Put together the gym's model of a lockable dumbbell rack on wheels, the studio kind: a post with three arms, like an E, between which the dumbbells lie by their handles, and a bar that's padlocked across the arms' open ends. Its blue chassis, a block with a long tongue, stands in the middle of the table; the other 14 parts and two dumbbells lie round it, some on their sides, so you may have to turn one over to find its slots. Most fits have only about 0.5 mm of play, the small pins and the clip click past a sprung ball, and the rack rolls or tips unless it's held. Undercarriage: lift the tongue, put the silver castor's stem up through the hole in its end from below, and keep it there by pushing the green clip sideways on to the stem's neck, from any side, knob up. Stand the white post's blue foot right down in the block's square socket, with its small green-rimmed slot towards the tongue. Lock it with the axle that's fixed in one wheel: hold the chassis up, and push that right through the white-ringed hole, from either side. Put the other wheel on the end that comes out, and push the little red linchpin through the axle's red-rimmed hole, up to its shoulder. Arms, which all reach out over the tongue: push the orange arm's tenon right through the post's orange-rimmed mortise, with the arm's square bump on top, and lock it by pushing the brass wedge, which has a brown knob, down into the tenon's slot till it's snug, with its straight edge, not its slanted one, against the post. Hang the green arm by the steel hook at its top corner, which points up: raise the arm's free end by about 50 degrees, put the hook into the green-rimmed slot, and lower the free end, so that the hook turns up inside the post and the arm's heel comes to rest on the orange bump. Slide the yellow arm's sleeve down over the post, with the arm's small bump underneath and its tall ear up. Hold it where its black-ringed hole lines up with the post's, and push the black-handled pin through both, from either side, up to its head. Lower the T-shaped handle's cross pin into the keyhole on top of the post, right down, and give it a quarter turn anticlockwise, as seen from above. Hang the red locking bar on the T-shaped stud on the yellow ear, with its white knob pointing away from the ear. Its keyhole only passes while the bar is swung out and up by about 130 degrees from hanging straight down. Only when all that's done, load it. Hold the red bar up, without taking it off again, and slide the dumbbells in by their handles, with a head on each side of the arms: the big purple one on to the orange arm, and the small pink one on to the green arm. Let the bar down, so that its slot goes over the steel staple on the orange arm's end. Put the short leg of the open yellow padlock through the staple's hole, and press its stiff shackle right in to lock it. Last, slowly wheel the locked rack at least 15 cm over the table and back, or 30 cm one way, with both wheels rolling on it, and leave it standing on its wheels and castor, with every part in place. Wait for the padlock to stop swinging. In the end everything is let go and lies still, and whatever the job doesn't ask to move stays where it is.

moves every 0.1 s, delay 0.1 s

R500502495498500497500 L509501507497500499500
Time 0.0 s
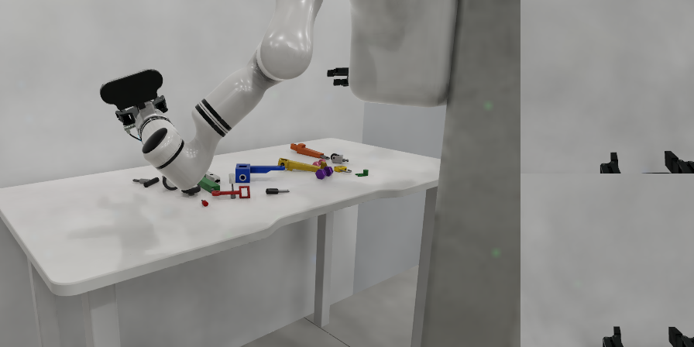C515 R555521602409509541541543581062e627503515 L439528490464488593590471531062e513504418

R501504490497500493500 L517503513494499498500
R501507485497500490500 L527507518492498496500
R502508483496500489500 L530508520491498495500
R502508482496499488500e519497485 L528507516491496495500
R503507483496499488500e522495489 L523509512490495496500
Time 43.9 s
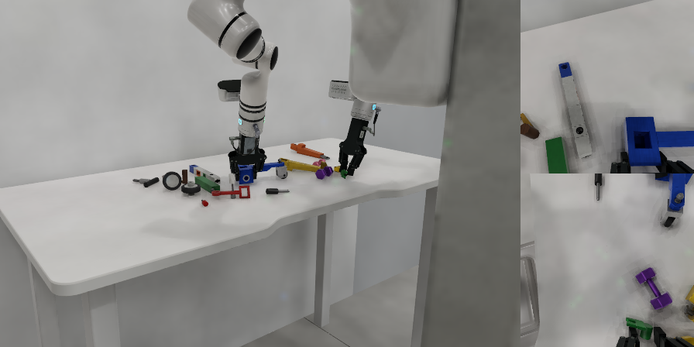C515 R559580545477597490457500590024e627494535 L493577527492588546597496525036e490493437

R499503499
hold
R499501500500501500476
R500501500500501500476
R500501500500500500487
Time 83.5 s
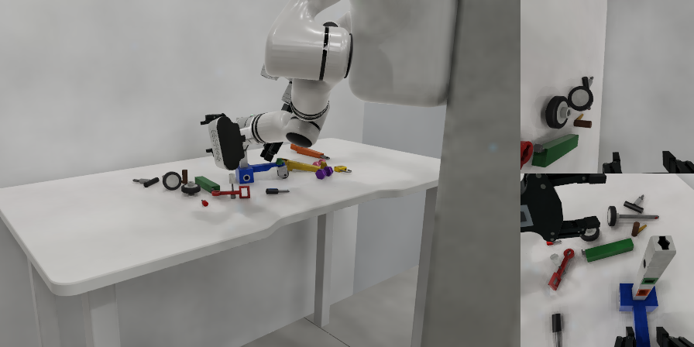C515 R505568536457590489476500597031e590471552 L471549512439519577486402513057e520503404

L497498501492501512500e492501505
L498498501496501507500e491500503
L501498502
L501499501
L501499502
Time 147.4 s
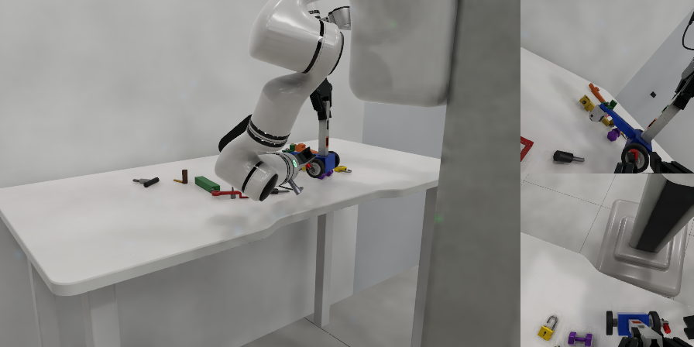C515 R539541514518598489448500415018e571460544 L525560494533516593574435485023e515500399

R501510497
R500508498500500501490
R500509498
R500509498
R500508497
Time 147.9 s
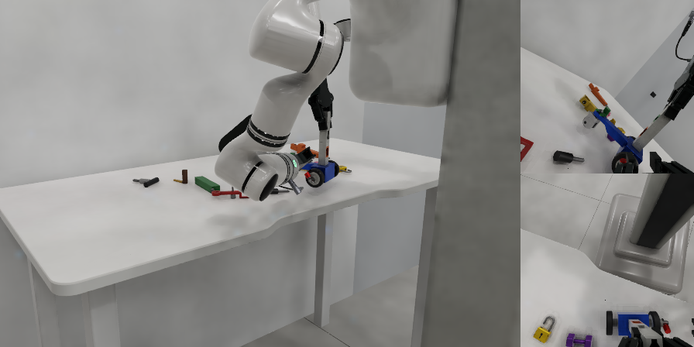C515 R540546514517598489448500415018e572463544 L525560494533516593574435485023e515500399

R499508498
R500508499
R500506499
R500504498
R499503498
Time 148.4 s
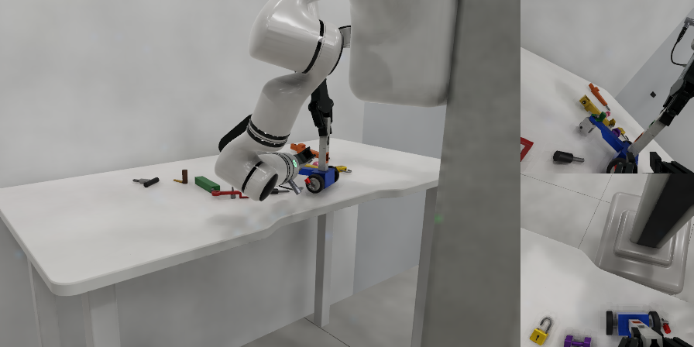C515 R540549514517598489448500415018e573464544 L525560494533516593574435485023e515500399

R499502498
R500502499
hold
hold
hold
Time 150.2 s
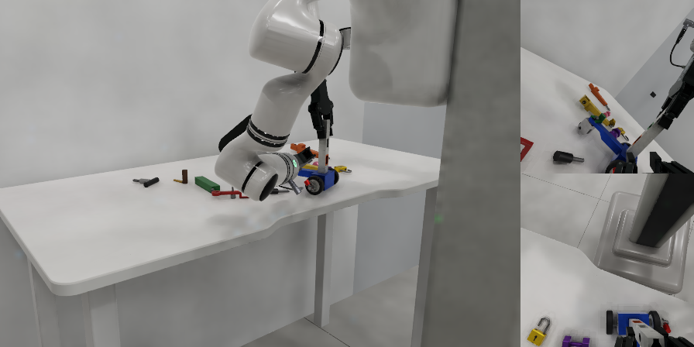C515 R540550513517598488448499415030e573464544 L525560494533516593574435485023e515500399

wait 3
R499494501
R498488501
R496479504
R495474504
R495483504
R498494502
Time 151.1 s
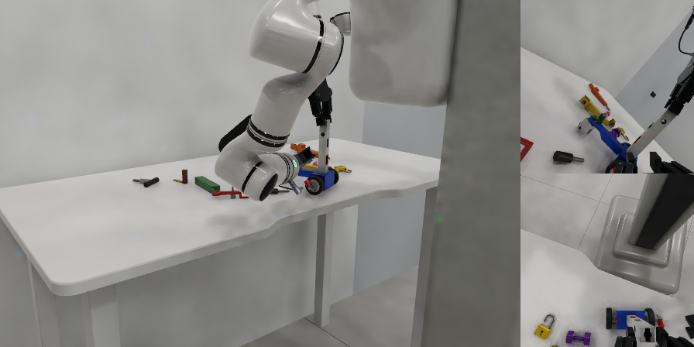C515 R538541514517598488448499415030e572460545 L525560494533516593574435485023e515500398

hold
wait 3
R499494501501497501500 L498499496498501503509
R499489501501493503500 L497499493496501506509
R499483504502488505500 L494501484492501510506
R501480507503484506500 L494501479489502513500
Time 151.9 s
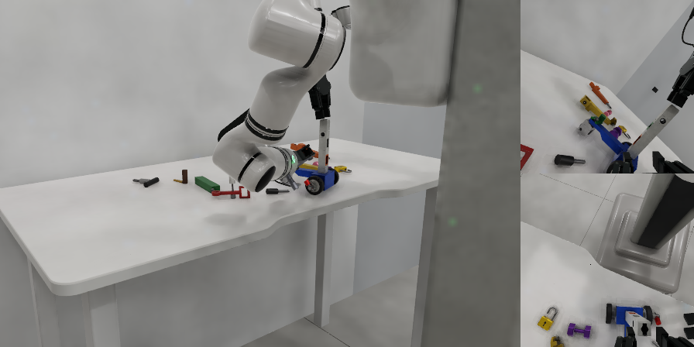C515 R538538515515598490454498411030e572458546 L525559493533521592578439486031e515497394

R502487517503483506500 L492501476488503514500
R503495525503483505500 L492501475488503514500
R504499531504483505500 L495500484488504514500
R504500530505483505500 L499498492488504514500
R504501531505484505500 L502494503488506515500
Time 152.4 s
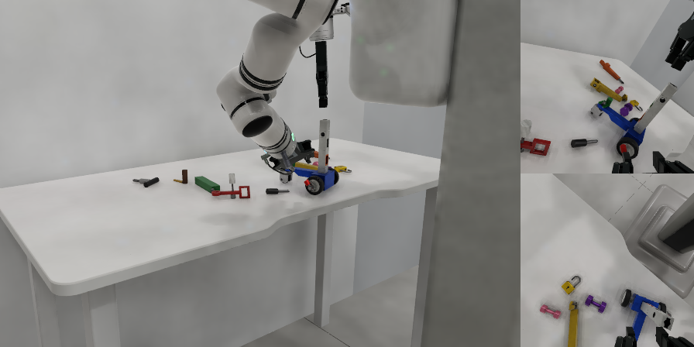C515 R539533525507600499485500401030e578454551 L523558485531547583589456492031e508483381

R504501531505483504500 L504493510488506515500e408463534
R505501531505484504500 L501490516490508517500
R504501530505484504500 L497492516488507516500
R505501531506484503500 L496490520489509517500e452481584
R505500531506483503500 L504490519488508513500
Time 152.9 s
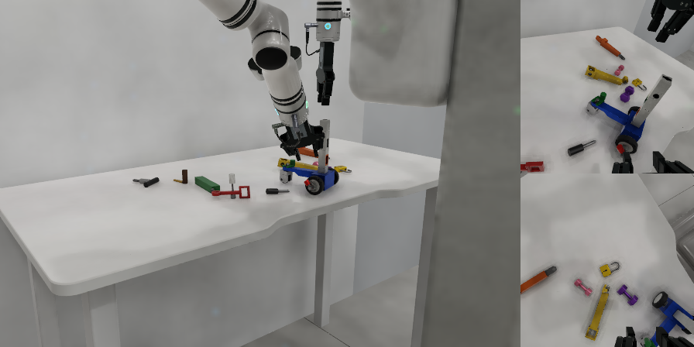C515 R541533540498600509517509402030e588452557 L526554490525570567597478488031e473469405

R505500531506483503500 L511490517488507509500
R505501531507484502500 L512489517488509510500
R505501531507484502500 L511489518488510511500e506484574
R504501530507484502500 L512489519489511511500e514483566
R505501531508485501500 L514491515487509508500
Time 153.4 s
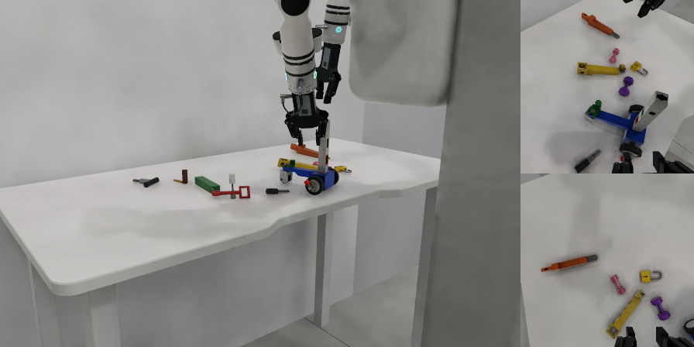C515 R543533555489598518546521414030e599450561 L529550499517587547597494477031e469460443

R505501530508484501500 L512490516487510509500
R505500531508484501500 L512488518488510509500e527472549
R506500531508485501500 L512488517488510508500e529480538
R506500530508485500500 L512491513486509506500
R506501530509484499500 L512490515486509506500
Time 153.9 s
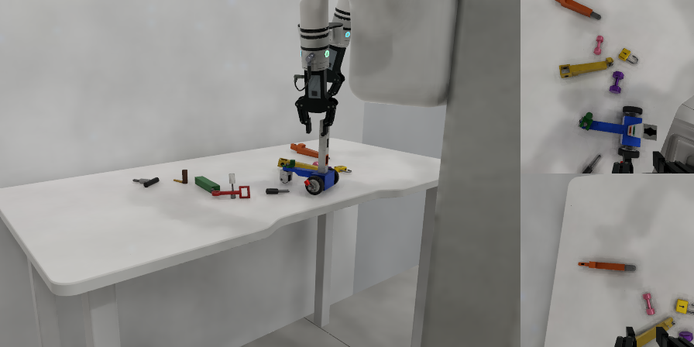C515 R545533572480594528571534438030e612447563 L534545508508598519591501459031e483446470

R505501531509484499500e522501499 L513490515487509506500
R506501530509485499500e522501499 L513490513487509505500
R506500531509486500500 L510494508491506503500
R506500531510485499500 L507497504494503502500
R506501532511486498500 L504499501497501501500
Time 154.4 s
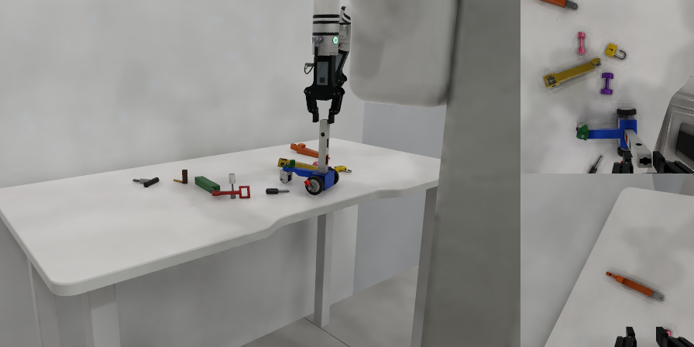C515 R547533587471588537586541469030e622446563 L538541514501600501585500447031e497442481

R506501531510486498500 L503499501
R505506526510486498500
R506511522511487498500
R504521510511486497500
R502528503511486496500
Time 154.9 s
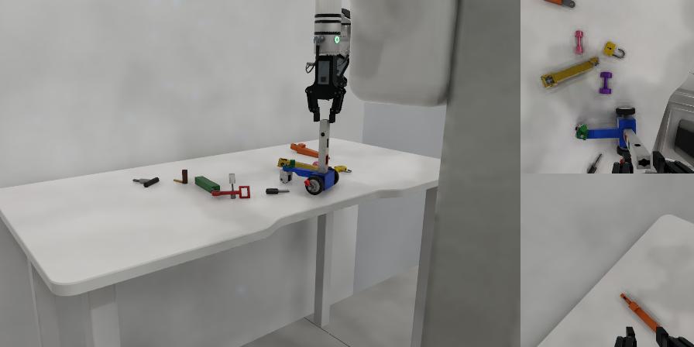C515 R549535599465582545591541498030e628448562 L538541514501600500585500447031e499442482

R501532498511486496500
R501532498511486496500
R502533498511486495500
R501532499512487495500
R501532498512487495500
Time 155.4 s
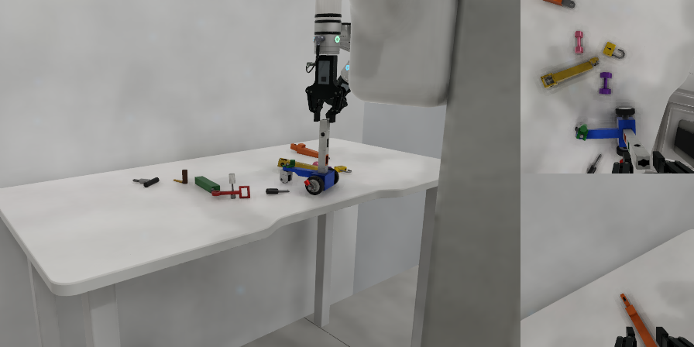C515 R549550600458574552591531529030e631461558 L538541514501600500585499447031e499442482

R501532497512487495500
R501532498512488495500
R501530498511489495500
R501520497507493496500
R502516498506494497500
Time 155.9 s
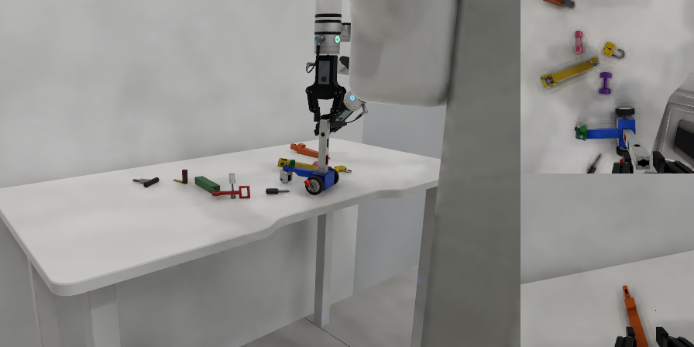C515 R549564599452566558584515552030e632477550 L539541514501600500585499447031e499442482

R500515499507494497500
R502517498506495497500
R500513497505495498500
R501510499504496498500
R500509499503497498500
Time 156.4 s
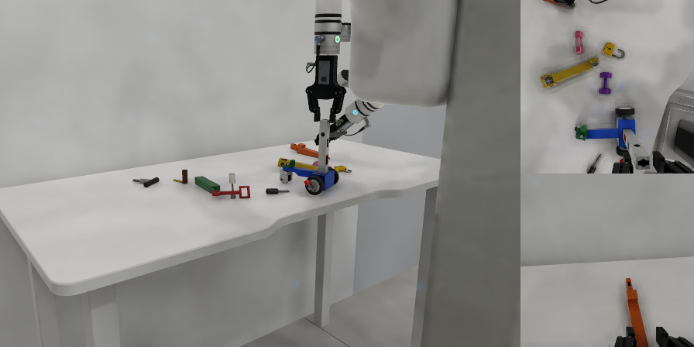C515 R549570599450562560579505561030e631483545 L539541514501600500585499447031e499442482

R500508499503498499500
R500508499503497499500
R500509499503497498500
R500506499502498499500
R500503498
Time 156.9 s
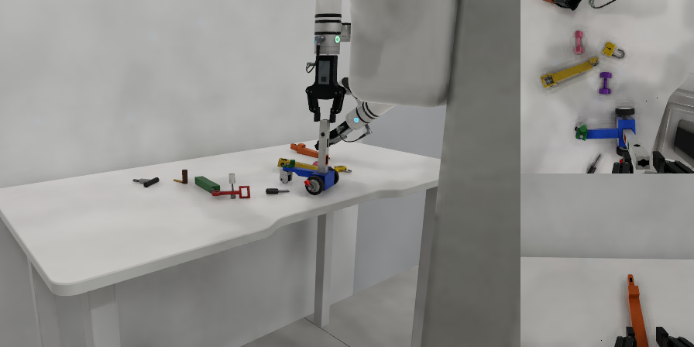C515 R549573599448560561577501564030e630486543 L539541514501600500585499447031e499442482

hold
hold
hold
R496505505 L500508499
R493509508 L500514498500500501500
R491508508 L500515497
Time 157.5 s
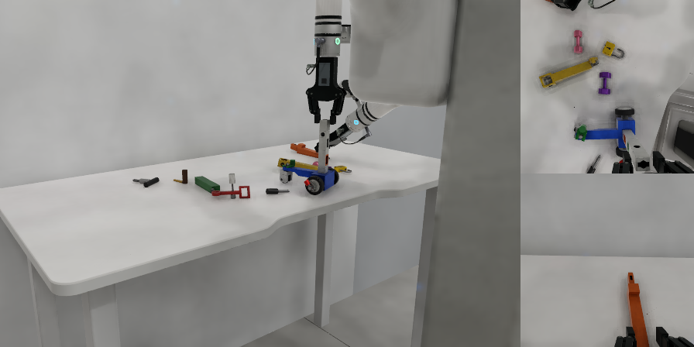C515 R548575601448560561577501564030e629487542 L539542513501600500585499447031e499443482

R493505504 L501509499
R494503504 L500507500
R494504504 L499507501
R494504504 L499508501
R495504504 L499508501
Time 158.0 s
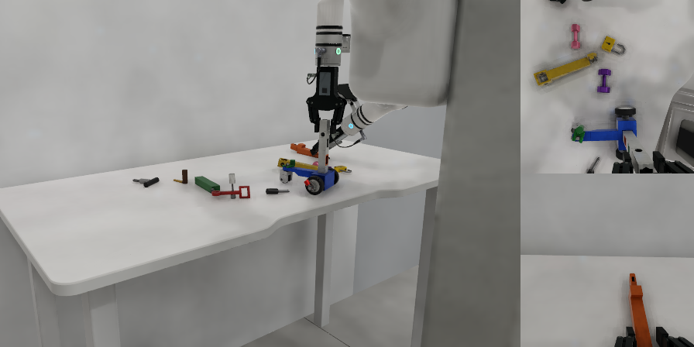C515 R545578603448560561577501564030e624489542 L539547513500600500585500447031e500446482

R495503503 L499507501
R496502503 L499506501
R495502502 L500505501
R497501502 L500503500
R498501500
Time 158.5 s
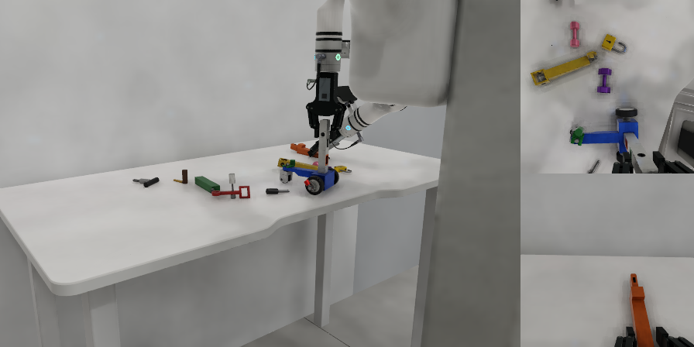C515 R544580605448560561577501564030e622490541 L539550513500600500585500447031e500447482

R499500500500500500470 L499501501500500501468
R499500499500500500470 L499501501500500501468
R498500499500500500482 L499500500500500500481
R498500499500500500483 L499500500500500500482
R499500499500500500483 L499500500500500500482
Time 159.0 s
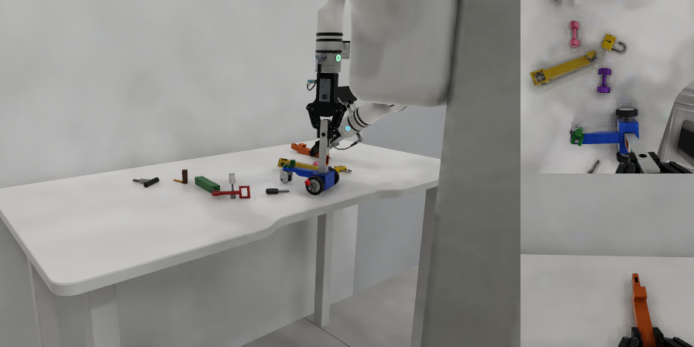C515 R544580605448560561577501564018e622490541 L539550513500600500585500447018e500448482

R500500500500500500483 L499500501500500500482
hold
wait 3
L500498500
L500496500
L500491500
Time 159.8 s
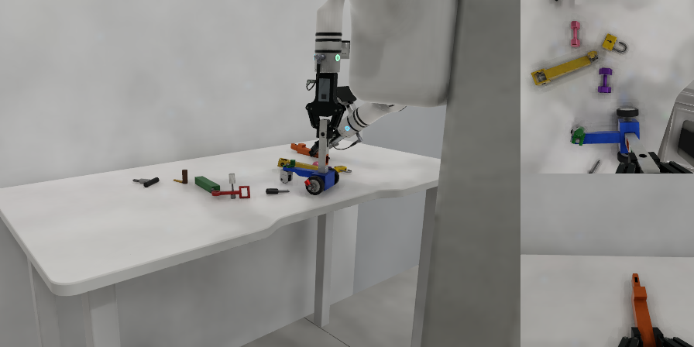C515 R544580605448560561577501564018e621490541 L538550513500600500585500447018e500447482

L501486501
L499485503501506500490
L497486504500512500490
L495488504500515500490
L495489505500517499490
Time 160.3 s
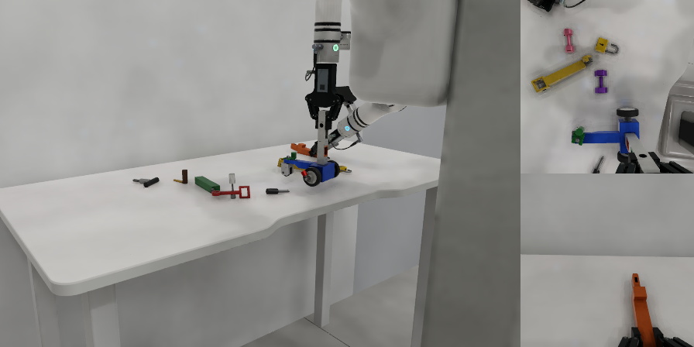C515 R544580605448560561577501564018e621490541 L537544513500600499576499435018e499444482

L495490505500518499490
L495490506501517499490
L494490505501517499490
L494490505500518499490
L494491504500518499490
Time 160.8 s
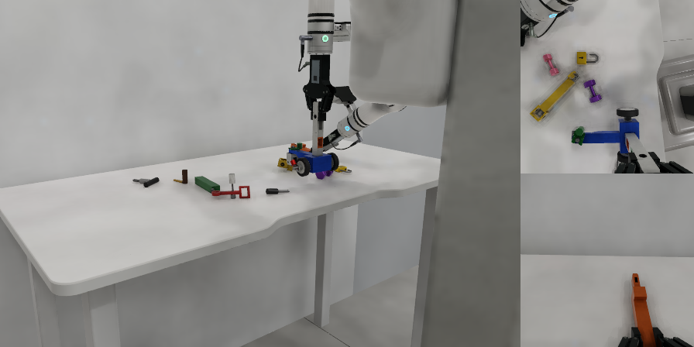C515 R544580605448560561577501564018e621490541 L535540515501600499551499414018e497442481

L495490505500517499490
L495490505500517499490
L495490505501518499490
L495490505501518499490
L494490505500517499490
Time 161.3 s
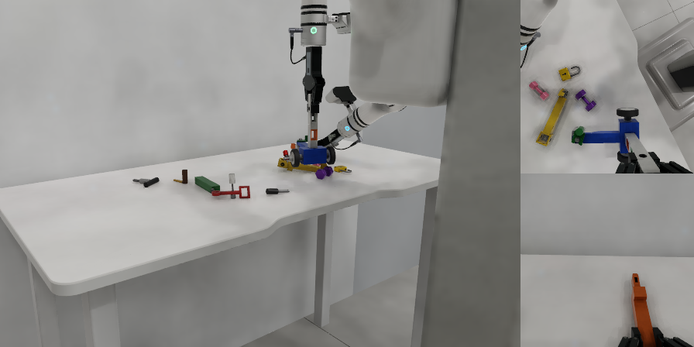C515 R544580605448560561577501564018e621490541 L532536517502600498519498402018e495441480

L494490505500517499490e497502498
L495490505501517499490e497502498
L495492504501518499490
L494491504500518499490
L494491505500517499490
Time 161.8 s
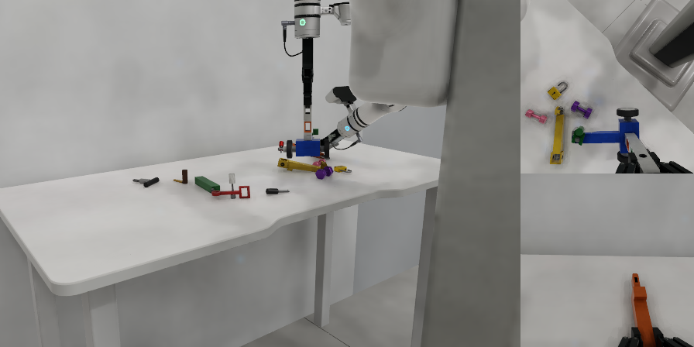C515 R544580605448560561577501564018e621490541 L528531519503600497480498402018e494441479

L495491506501517499490
L496495506501518499490
L496500507501518499490
L496504506501518500490
L497506506501518500490
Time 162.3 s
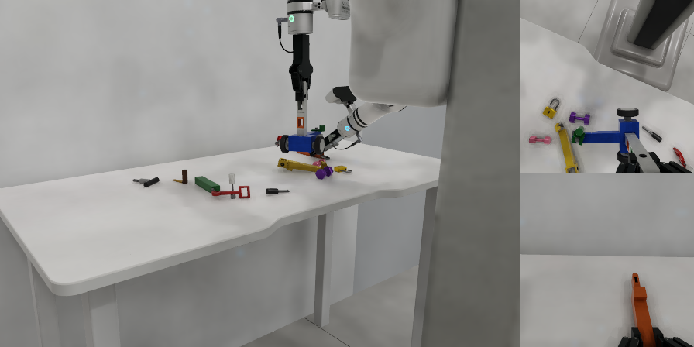C515 R544580605448560561577501564018e621490541 L526530521503600497451499413018e494441479

L497508507501517500490
L496508507502517500490
R500498500 L496508506502518500490
R500497500 L496507506501518500490
R499490500 L496507507501517500490
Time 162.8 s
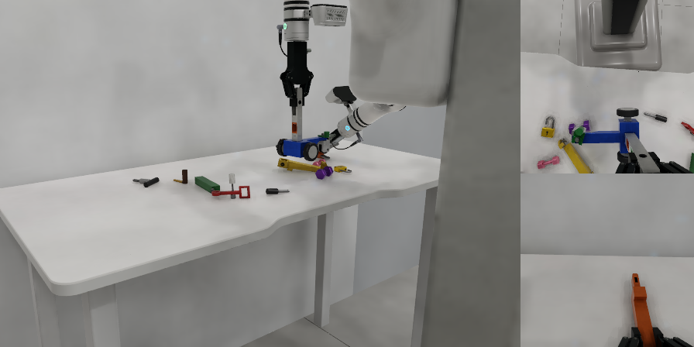C515 R544579605448560561577501564018e623489542 L523534524502600498422500437018e495443480

R499484500 L497508507501517500490
R503474501502499504490 L497508506501518500490
R507467500503498507490 L496508506500518500490
R514466501505497510490 L496507506500517500490e504510501
R515465502506496513490 L497507506501516500490e503510501
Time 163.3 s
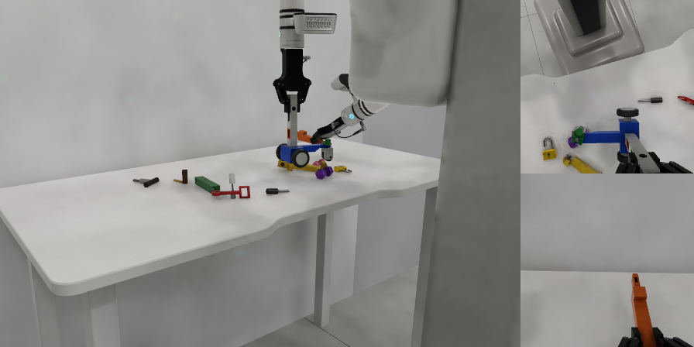C515 R544567605442554561575505566018e630486543 L520538527501600499407500464018e497446481

R513480500505497507490 L500505503501510499490
R510484488504496503490 L498505504501511500490
R507479476503494505490 L497506506501516500490
R508488484502496503490 L498504505501509500490
R505495481501497500490 L499503504500507500490
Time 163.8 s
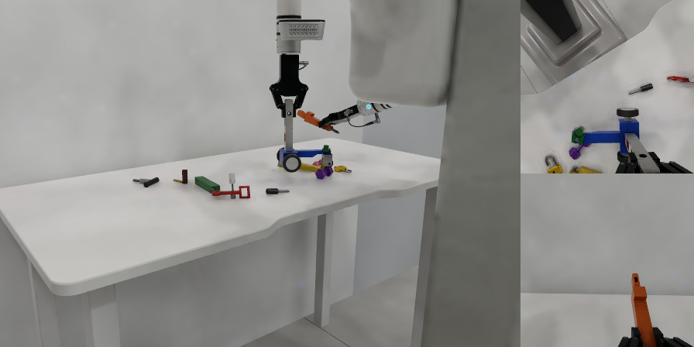C515 R549556600431542560569509572018e643483539 L519541528501600499401501488018e498449481

R501494470500496499490 L499504504500511500490
R502495462499495499490 L499504504501512500490
R503497478 L500502504501507500490
R503497478500498499490 L498503504500507500490
R503494471501496498490 L498504504500510500490
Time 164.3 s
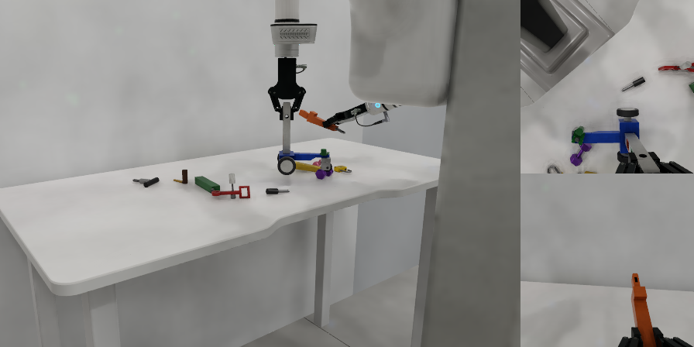C515 R550553586428542555563506577018e649481535 L517543530501600499400501506018e500450482

R503495462499495498490 L499504504501511500490
R503497478 L501502504501507500490
R502497478499498500490 L499503503500506501490
R502494471501496499490 L499504503500509501490
R502494462500495498490 L499505504501510500490
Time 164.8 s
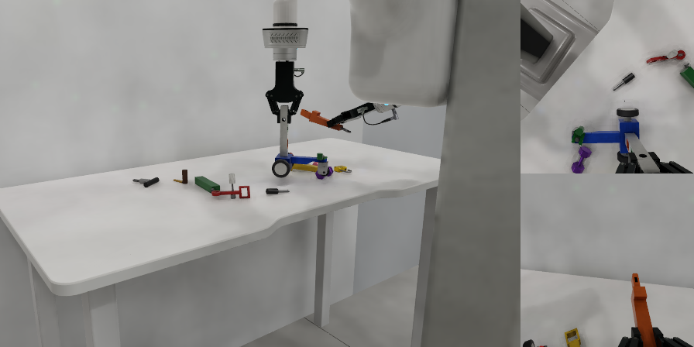C515 R551552573426544550558505582018e654479532 L516545531500600499402500521018e501451482

R502496477 L499503504501506500490
R503497478499498500490 L499504502
R503495471501496499490 L500506501500502500490
R502494462500495499490 L501507501
R501496477e509500485 L500505501
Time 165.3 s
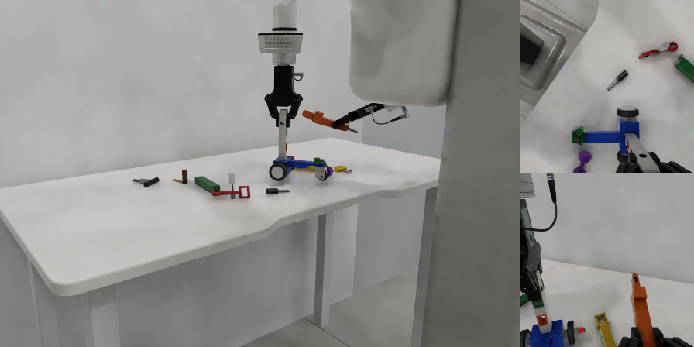C515 R552549555423546544551502586018e658478527 L516548532500600500404500529018e503453483

R502496478500497499490e509500483 L500504501
R502494471501496499490 L500505501
R501494463500495499490 L501506501
R501496477 L501504501
R500496477499497499490
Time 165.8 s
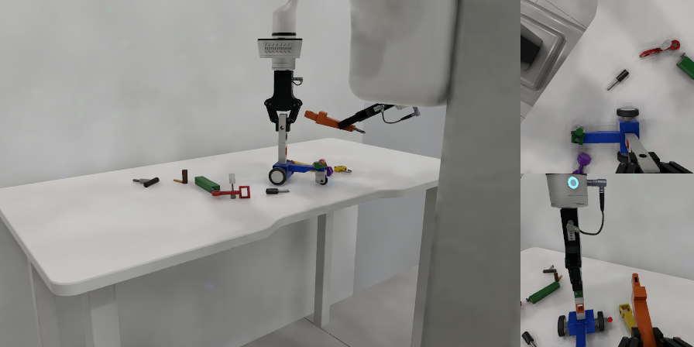C515 R553548543421547539545501589018e662478521 L516550532500600500404500529018e503454483

R500495470500496498490e509499476 L500501500
R501496464499495499490e510499471 L500501501
R496507472497496495490
R491518478496495490490
R490511487495498495490
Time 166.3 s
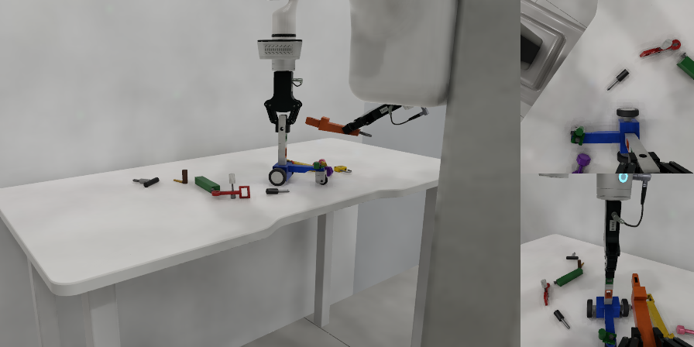C515 R552551528423556531535497594018e663479515 L516550532500600500404500529018e504455483

R490510492495498495490
R490514495497498493490
R488513494496498494490e483512514
R490510495497498495490e487510509
R492507497497499497490
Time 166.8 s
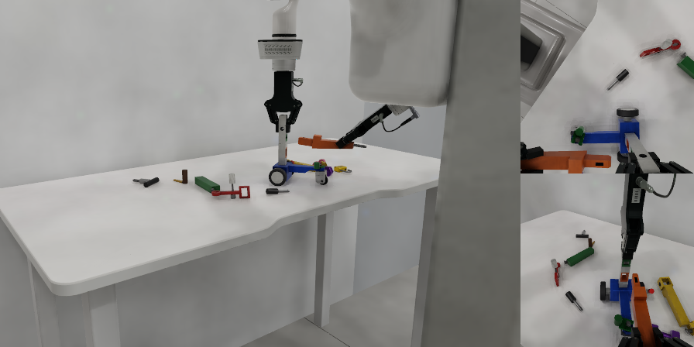C515 R549557525428565525531498595018e657484521 L516550532500600500404500529018e504455483

R493506498498499498490
R495506497499499497490
R496506497499499497490
R495505497498498498490e494505501
R495505498499498498490e495505500
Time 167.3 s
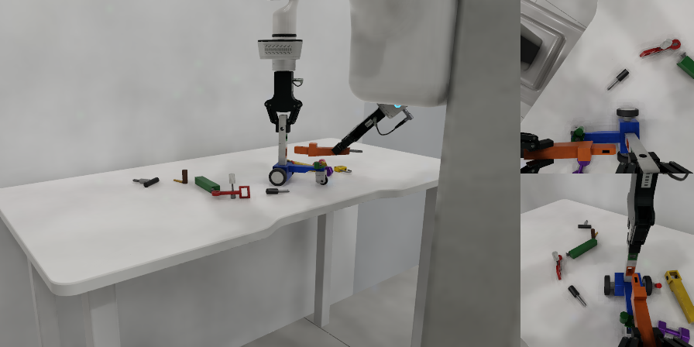C515 R546561524432570521528499596018e652487525 L516550532500600500404500529018e504455483

R497504499498500498490
R497501499
R498499499e500502497
R499498498e502502494
R499499498
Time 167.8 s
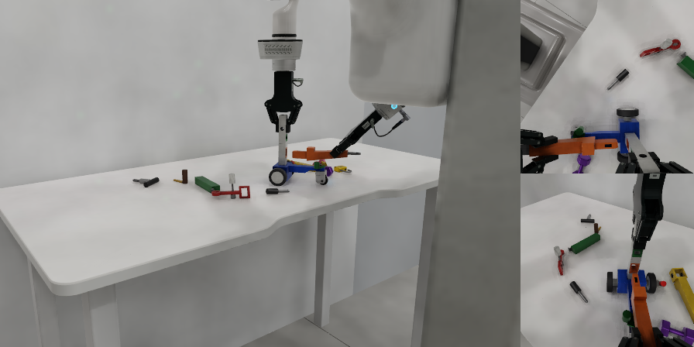C515 R546562524433572520528499596018e650487526 L516550532500600500404500529018e504455483

R498499499
hold
hold
hold
hold
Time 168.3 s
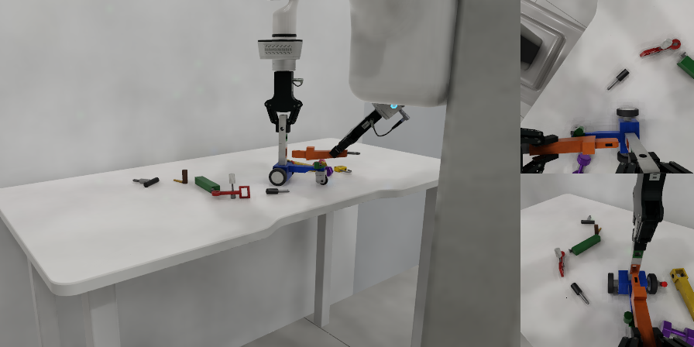C515 R545562523433572520528500596018e650488525 L516550532500600500404500529018e504455483

hold
R498499501
R495499503500501501490
R493498504e497504496
R494500503
